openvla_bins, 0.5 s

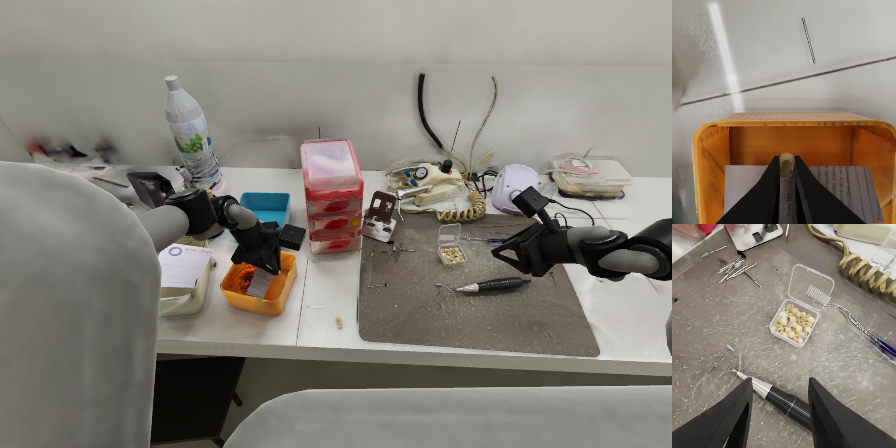R 330 49 655, -43 10 90, 79 -44 43, 35. L -130 96 706, 34 72 61, -25 69 -68, 9. Base. Camera 647, -1 -70 -72

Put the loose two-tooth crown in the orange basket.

128 128 128 128 128 128 101 133 140 138 127 129 128 7 128 128 128
